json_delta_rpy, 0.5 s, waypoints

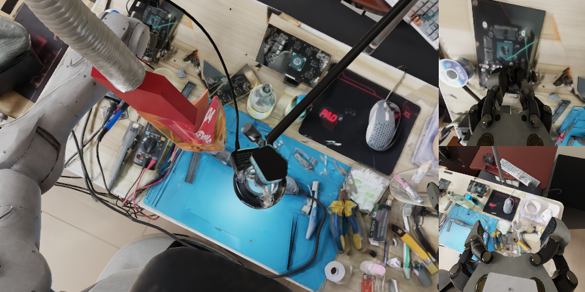R 457 -332 328, 78 25 -58, 30 -95 -1, 121. L 558 383 15, 37 5 -93, 10 -99 -2, 16. Camera 217 29 1153, 14 7 -99, 43 -90 0

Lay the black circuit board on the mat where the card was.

{"left": {"position": {"x": -0.6, "y": 0.6, "z": -2.1}, "rotation": {"roll": -0.2, "pitch": -0.1, "yaw": 0.0}, "grip": 0.00}}
